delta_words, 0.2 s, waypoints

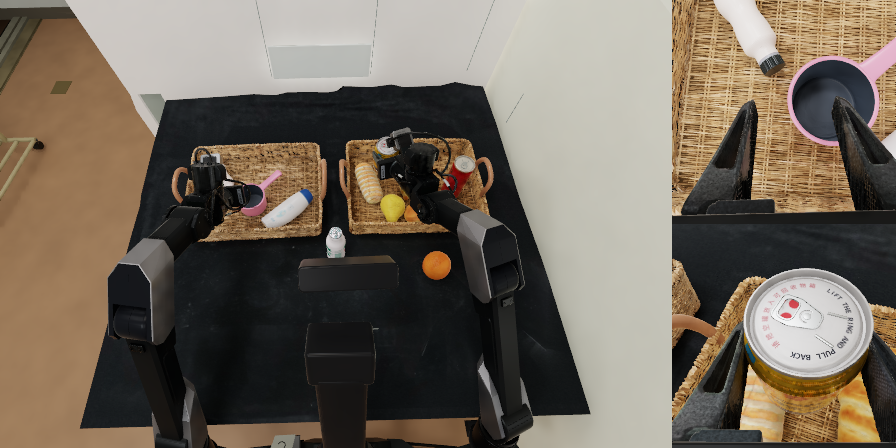R 128 725 576, -31 35 88, 94 0 33, 64. L -283 751 474, -10 69 72, 99 0 13, 50. Camera 884, -1 89 45, 100 1 0

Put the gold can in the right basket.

R right 13 down 32 away 29 tipnear 1 cw 2 tipright 1 close 41 L right 0 open 1
